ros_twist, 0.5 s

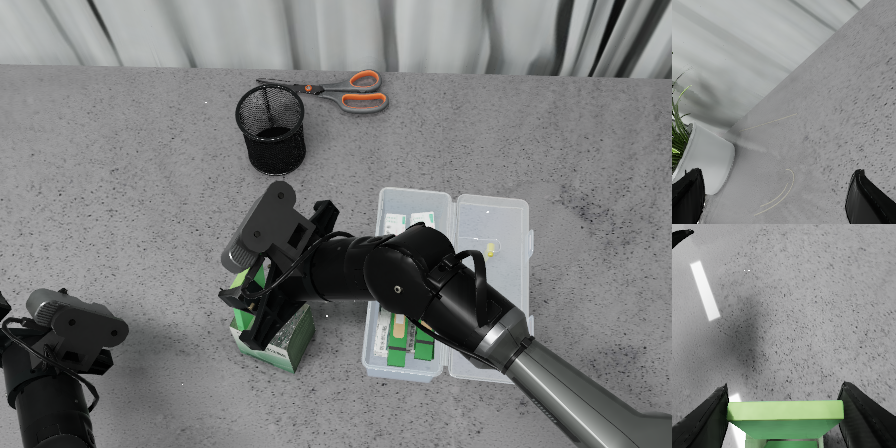R 288 127 174, 23 75 -62, 92 -37 -10, 55. L 253 349 188, 87 44 -23, 8 -57 -82, 74. Camera 3 5 859, 45 4 -89, 4 -100 -2

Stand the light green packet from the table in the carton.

right_twist: {linear: {x: -0.008, y: 0.005, z: -0.025}, angular: {x: -0.02, y: -0.07, z: 0.01}}
right_gripper: {position: 0.050}
left_twist: {linear: {x: 0.000, y: 0.000, z: 0.000}, angular: {x: 0.00, y: 0.00, z: 0.00}}
left_gripper: {position: 0.074}
